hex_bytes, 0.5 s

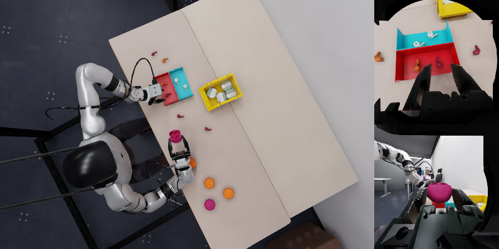R -43 923 18, -24 -26 93, 97 -3 25, 49. L -110 1030 222, 70 70 15, 21 1 -98, 40. Camera 1077, 0 100 8, 100 0 0

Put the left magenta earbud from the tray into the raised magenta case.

800800800800800800ED28037E581680D7FC7FB942
